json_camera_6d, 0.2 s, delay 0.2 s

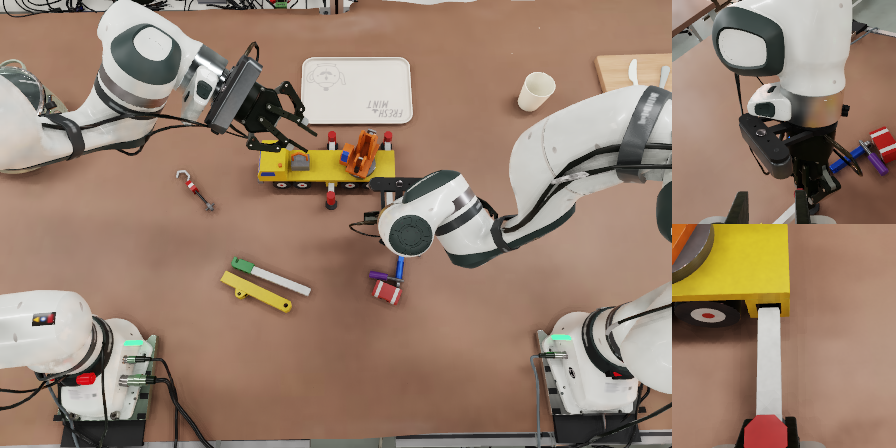R 130 -21 1066, 2 -12 99, 100 1 -2, 20. L -55 -154 808, 80 46 39, -53 84 10, 30. Camera 1033, -1 -35 -94
{"right": {"position": [0.130, -0.021, 1.066], "rotation": [0.011, -0.992, -0.123, 1.000, 0.014, -0.023], "gripper": 0.020}, "left": {"position": [-0.055, -0.154, 0.808], "rotation": [0.285, 0.290, -0.914, -0.530, 0.842, 0.102], "gripper": 0.030}}

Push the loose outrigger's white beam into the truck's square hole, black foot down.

{"right": {"position": [0.130, -0.029, 1.069], "rotation": [0.010, -0.992, -0.124, 1.000, 0.013, -0.022], "gripper": 0.000}, "left": {"position": [-0.055, -0.154, 0.808], "rotation": [0.286, 0.290, -0.913, -0.530, 0.842, 0.102], "gripper": 0.030}}
